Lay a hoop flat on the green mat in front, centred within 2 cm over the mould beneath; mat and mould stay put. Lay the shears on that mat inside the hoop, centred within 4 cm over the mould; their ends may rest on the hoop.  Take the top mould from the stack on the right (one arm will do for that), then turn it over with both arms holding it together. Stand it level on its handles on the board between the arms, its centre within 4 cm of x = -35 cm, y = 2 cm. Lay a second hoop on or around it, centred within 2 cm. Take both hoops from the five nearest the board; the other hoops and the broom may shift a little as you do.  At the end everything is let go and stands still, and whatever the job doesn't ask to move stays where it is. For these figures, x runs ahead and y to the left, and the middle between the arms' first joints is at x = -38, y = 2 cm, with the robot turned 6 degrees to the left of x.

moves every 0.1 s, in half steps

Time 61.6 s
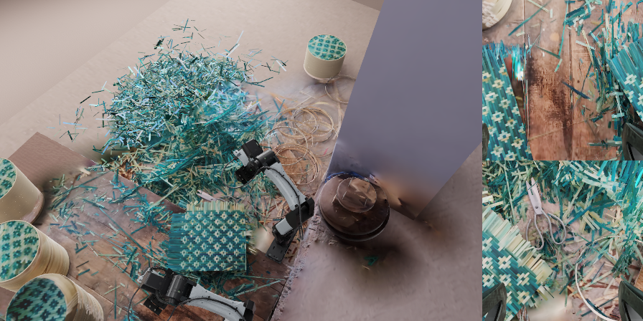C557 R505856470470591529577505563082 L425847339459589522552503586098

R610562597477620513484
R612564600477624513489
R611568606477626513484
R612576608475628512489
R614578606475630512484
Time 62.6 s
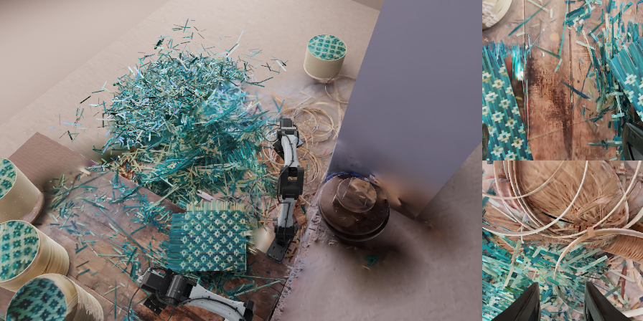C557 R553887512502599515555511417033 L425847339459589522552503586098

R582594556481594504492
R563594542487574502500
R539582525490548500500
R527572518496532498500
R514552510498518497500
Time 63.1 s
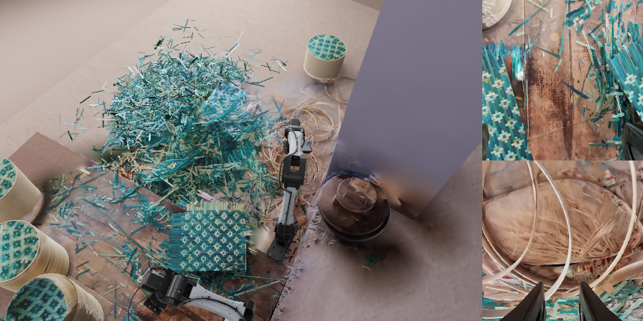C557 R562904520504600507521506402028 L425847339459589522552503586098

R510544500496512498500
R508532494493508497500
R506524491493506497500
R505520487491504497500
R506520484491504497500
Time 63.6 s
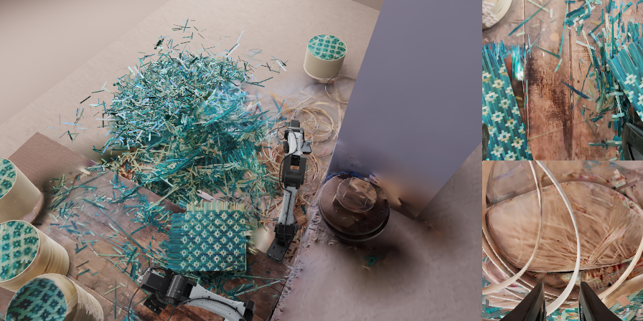C557 R563906522504599509518509402028 L425847339459589522552503586098

R505518482489502498500
R505518482489502498500
R503516483489502498500
R504512485492502498500
R502506489494502499500
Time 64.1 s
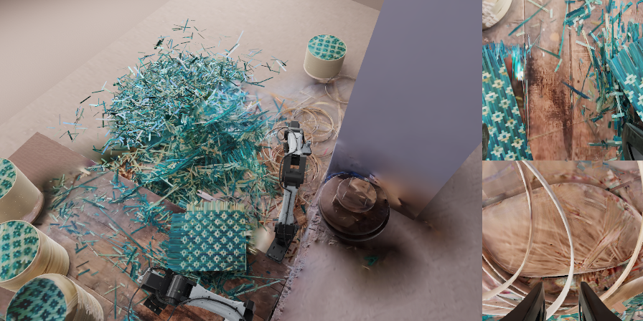C557 R563909521505600506517505402028 L425847339459589522552503586098

R502500492
hold
hold
hold
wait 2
R500508500
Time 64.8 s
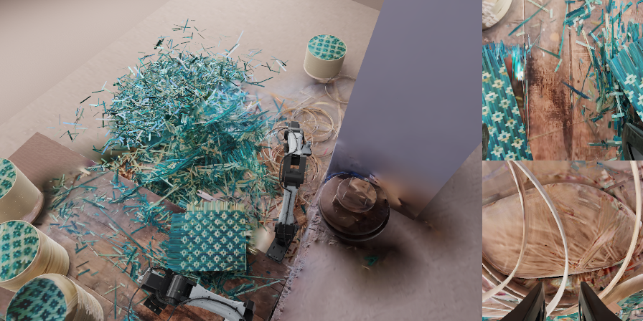C557 R563909520505600504517503402028 L425847339459589522552503586098

R500516500
R499540498
R498556504
R500560510
R504556519509500499500
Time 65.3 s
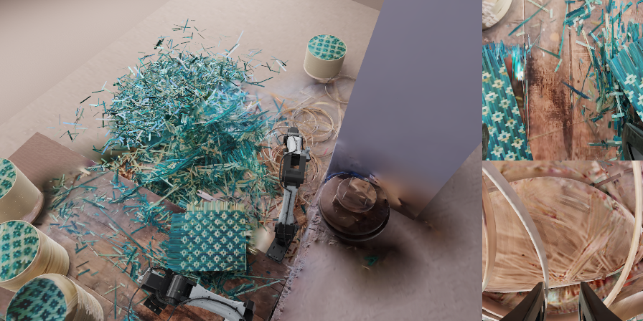C557 R563918516505600501517500401028 L425847339459589522552503586098

R502542525509500499500
R503532522509500499500
R502516521507500500500
R502508518506500498500
R503504515
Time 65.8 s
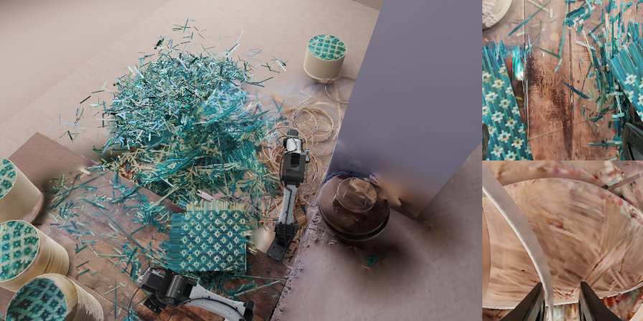C557 R563922518505600503517502401028 L425847339459589522552503586098

R502504513
R501504512
R501504512
R500502510
R500500507
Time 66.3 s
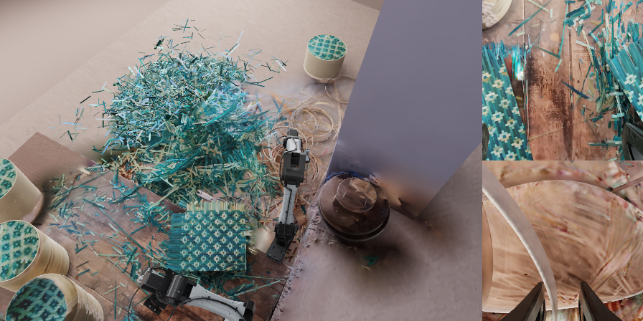C557 R563923519505600504517503401028 L425847339459589522552503586098

R499498506
R501496504
R499496503
hold
R499496503
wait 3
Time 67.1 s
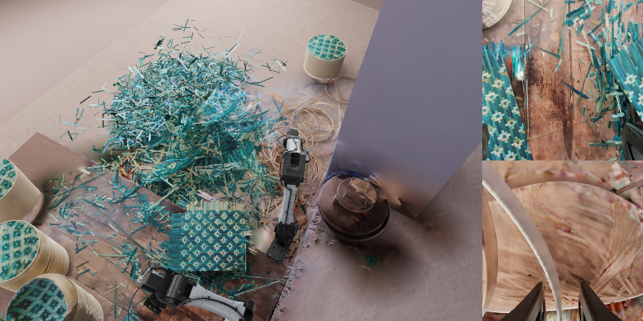C557 R564923519506600505517504401028 L425847339459589522552503586098

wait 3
R499494498
R499490498
R499486496
R499484496
R499488496
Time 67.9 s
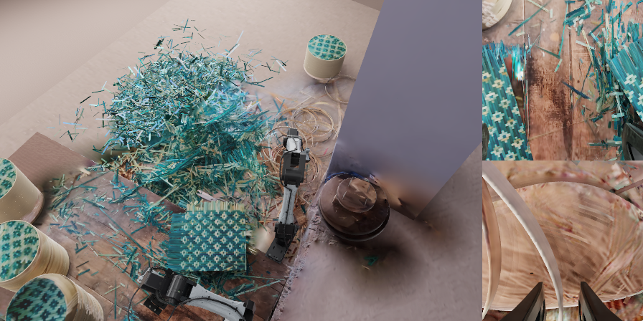C557 R564922519506600504517503401028 L425847339459589522552503586098

R501488497
R499488498
R499490498
R499490498
R500490500
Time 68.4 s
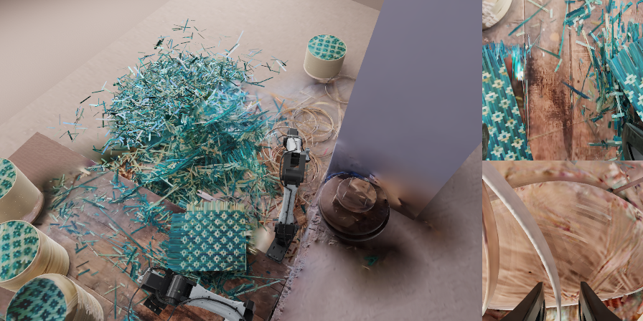C557 R564922519505600504517503401028 L425847339459589522552503586098

R500490500
R501490502
R501490502
R499490503
R499490503
R499494503
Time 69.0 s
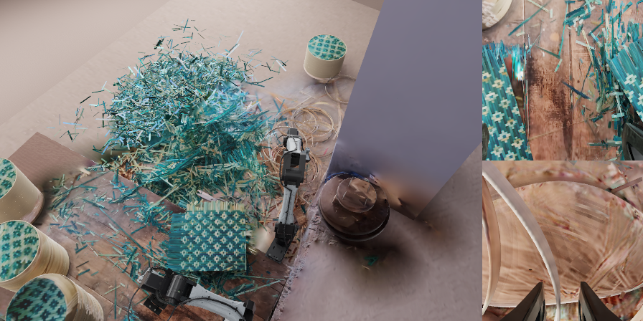C557 R564921519505600504517503401028 L425847339459589522552503586098

hold
hold
hold
hold
R500500500500500500473
R500500500500500500473
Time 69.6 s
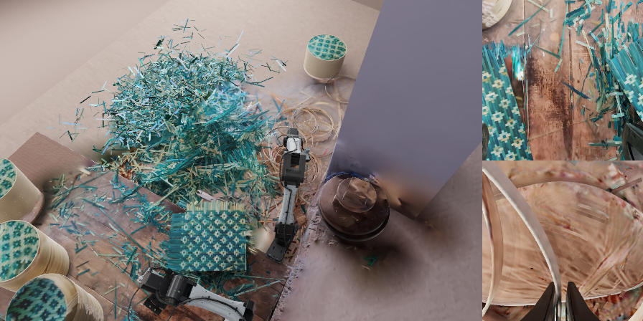C557 R564921519506600504516503401007 L425847339459589522552503586098

R500500500500500500490
hold
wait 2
R500492500
R500482500
R494456495
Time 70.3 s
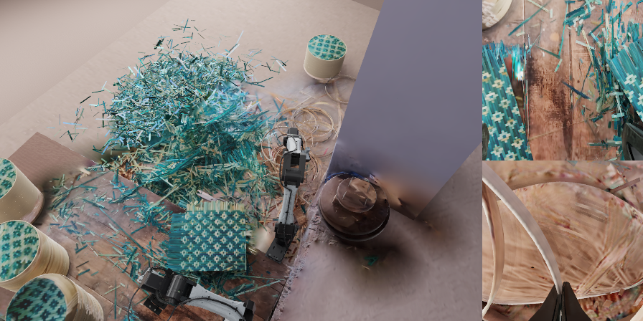C557 R564920519506600504516503401003 L425847339459589522552503586098

R490434490
R481418476
R471414469
R465430463
R466448465
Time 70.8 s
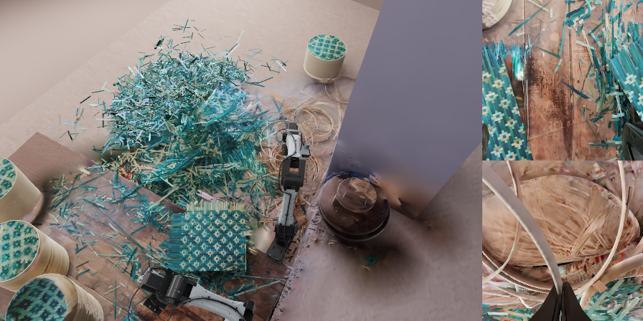C557 R560904516506600507517506402003 L425847339459589522552503586098

R476470473494500502498
R485482479
R491492487
R491496494
R492496498
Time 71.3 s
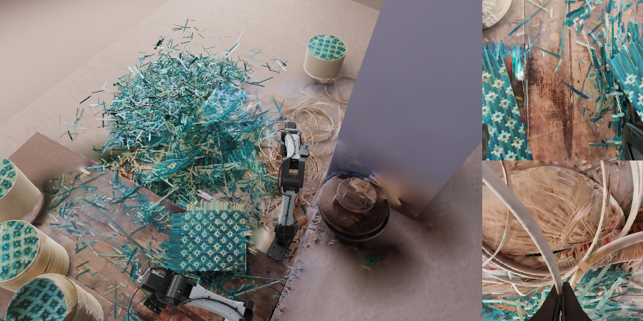C557 R559901513505600504517503401003 L425847339459589522552503586098

R493496500
R493498500
R493498500
R493498500
R496498501
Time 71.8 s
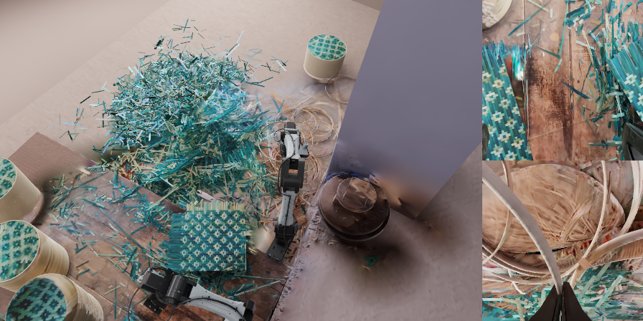C557 R558901513505600504517503401003 L425847339459589522552503586098

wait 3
R492498491500492500498
R484494480500486500498
R459488450497464499498
R440488422494446499498
R415486393493422497498
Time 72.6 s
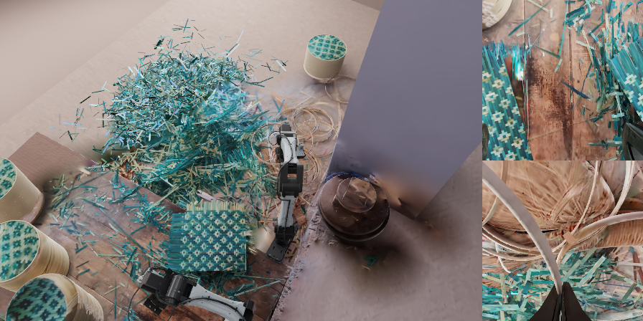C557 R551897505505600506533504406003 L425847339459589522552503586098

R404484377493406497498
R396488365491394497498
R394492362491390497498
R394504359487390495498
R396512355486390493498
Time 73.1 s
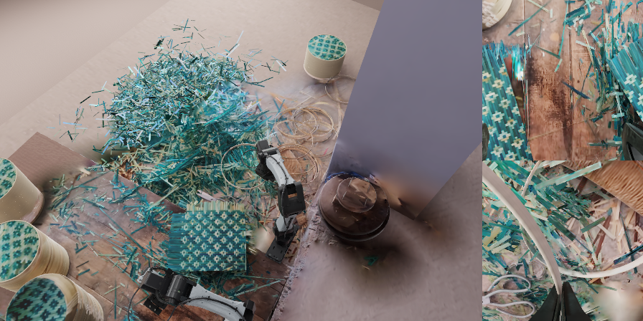C557 R528891479503600509585502447003 L425847339459589522552503586098

R403516361486394493498
R409516366486400493498
R417516375486408493498
R421516380487412492498
R424518382487416492498
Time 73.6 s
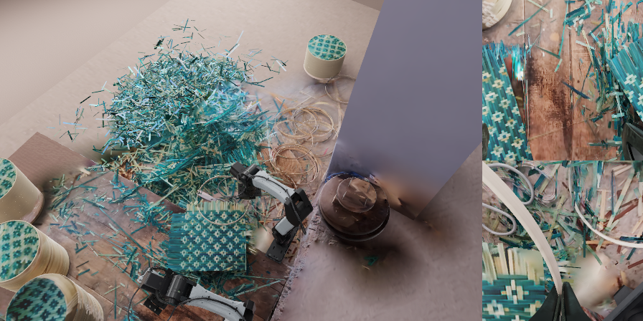C557 R507890453501600507599498512003 L425847339459589522552503586098

R424518382487418492498
R430524390489424491498
R431528399489428491498
R445550426490446492498
R455568448492460496498
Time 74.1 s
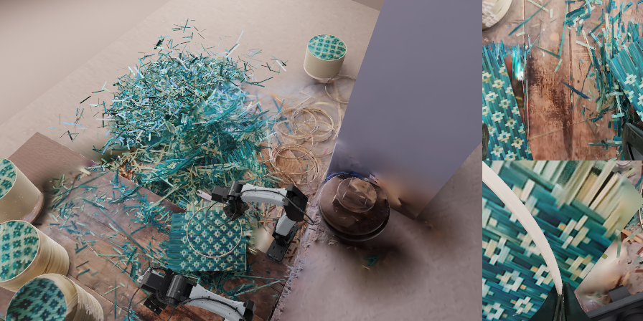C557 R493894433502600504582496557003 L425847339459589522552503586098

R472572473493478497498
R485572486495486496498
R491556494495492496498
R492546496496494498498
R494536495496496498498
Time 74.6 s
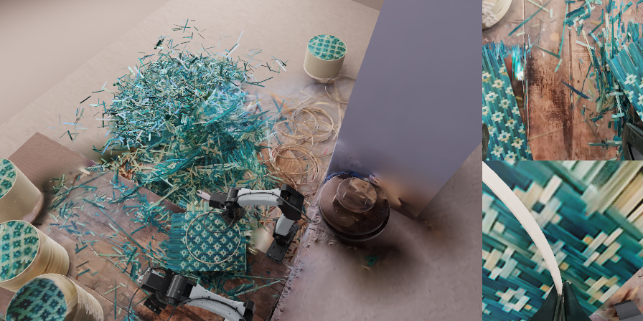C557 R491901431501600504579496562003 L425847339459589522552503586098

R498532494495496496498
R501528494494496495498
R503526493495496493498
R504526492494496492498
R505526494494496492498
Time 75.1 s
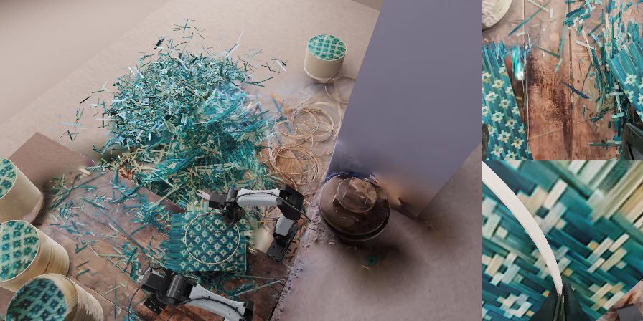C557 R490903431501600504578496562003 L425847339459589522552503586098

R505522494495496493498
R504512495
R501504497
hold
hold
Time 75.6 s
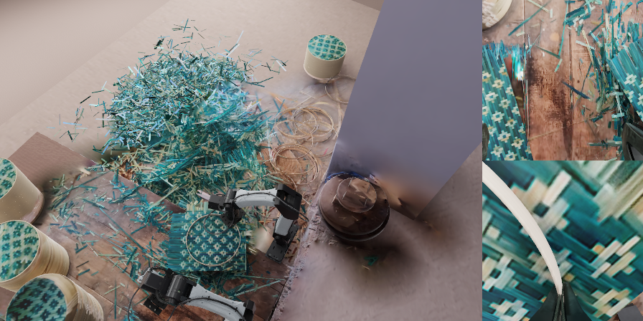C557 R490905430503600502577496564003 L425847339459589522552503586098

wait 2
R502506499
R502510499
R500510500500502500520
R498506501500502500520
R498504501500502500515
R498504501
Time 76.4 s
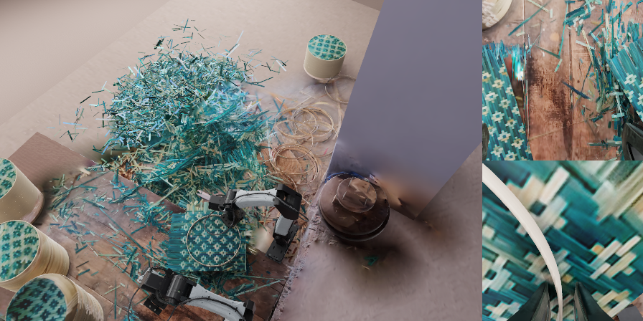C557 R491906430504600503577496564021 L425847339459589522552503586098

R498504501
R498504501
R498494501
R498484501
R498458504
R497432507
R494424531497496502500
R498430550495494503500
R500454589491486501500
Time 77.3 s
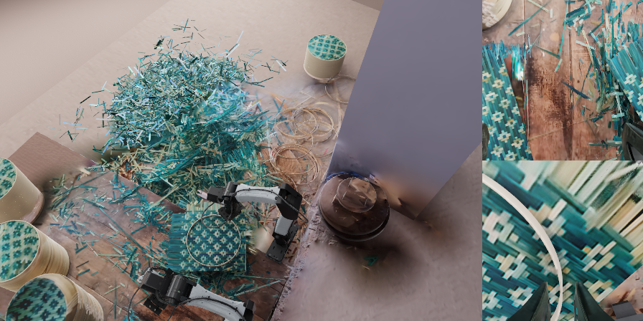C557 R488896436500600501577499563022 L425847339459589522552503586098

R496474614487478502500
R485486638485470506500
R479488647485464510500
R476484635485462513500
R477484622486462515500
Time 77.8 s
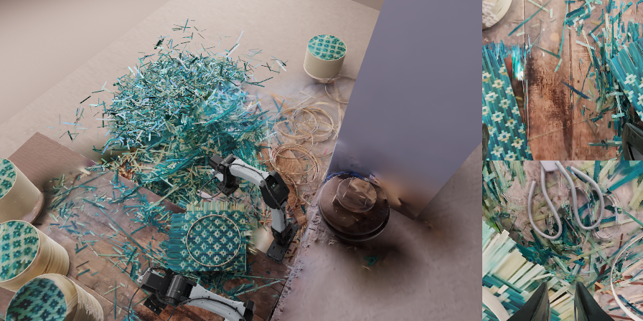C557 R484896466497600493571507570022 L425847339459589522552503586098

R482500594486464512500
R486518575487468509500
R490554538487476506500
R490580517492482506500
R488592496495488506500
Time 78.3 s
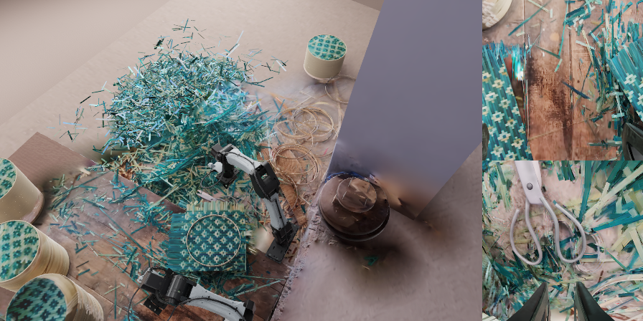C557 R482907479495599485561514578022 L425847339459589522552503586098

R484596491497492507500
R479582495502496506500
R476570497503498508500
R478546500505498507500
R482530502505500507500
